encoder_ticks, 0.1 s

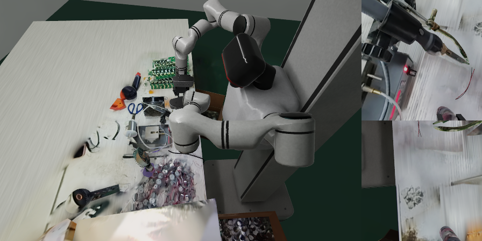R joints 22 64 -127 -104 -111 -74 132, 241 -327 69, 0 0 -100, 100 -4 0, 23. L joints -88 -107 157 87 109 61 -212, 224 -60 69, 6 -17 -98, -96 -29 -1, 23. Camera 265 493 924, -2 -61 -79, -100 3 0
2300,2777,601,868,780,1203,3548,23,1050,836,3835,3033,3285,2738,-364,23

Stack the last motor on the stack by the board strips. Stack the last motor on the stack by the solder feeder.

2298,2778,601,868,778,1203,3549,0,1051,832,3836,3031,3287,2736,-365,0
